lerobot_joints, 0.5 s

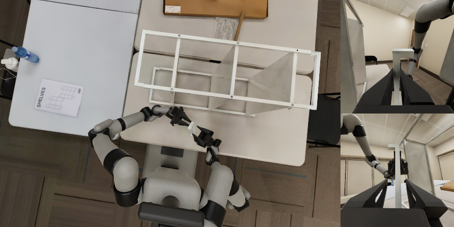R joints 28 48 -32 -97 65 -65 -78, 247 -97 228, 38 73 57, 91 -39 -10, 46. L joints -30 41 -74 -89 54 -38 -69, 273 -58 303, -37 -90 22, -92 40 7, 14. Camera 227 38 1309, 8 2 -100, 15 -99 0
{"right_j1.pos": 27.8, "right_j2.pos": 47.7, "right_j3.pos": -31.8, "right_j4.pos": -96.5, "right_j5.pos": 65.4, "right_j6.pos": -65.1, "right_j7.pos": -77.7, "right_grip.pos": 51, "left_j1.pos": -30.0, "left_j2.pos": 41.2, "left_j3.pos": -73.8, "left_j4.pos": -89.3, "left_j5.pos": 54.4, "left_j6.pos": -38.5, "left_j7.pos": -69.5, "left_grip.pos": 16}

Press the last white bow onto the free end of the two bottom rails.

{"right_j1.pos": 26.4, "right_j2.pos": 47.6, "right_j3.pos": -33.0, "right_j4.pos": -98.1, "right_j5.pos": 61.6, "right_j6.pos": -65.2, "right_j7.pos": -73.0, "right_grip.pos": 1, "left_j1.pos": -30.0, "left_j2.pos": 41.2, "left_j3.pos": -73.8, "left_j4.pos": -89.3, "left_j5.pos": 54.4, "left_j6.pos": -38.5, "left_j7.pos": -69.5, "left_grip.pos": 0}
